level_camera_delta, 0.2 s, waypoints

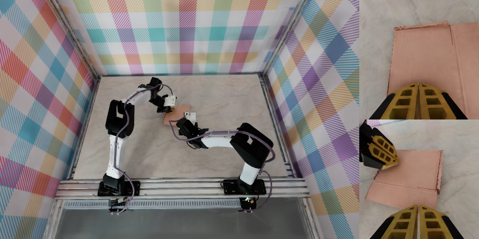R 19 891 489, -19 62 76, 98 18 10, 0. L -54 909 597, 65 76 1, -13 12 -98, 0. Camera 963, -1 86 50, 100 1 0

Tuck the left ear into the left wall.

R500505500499500504500 L499502500500500501500
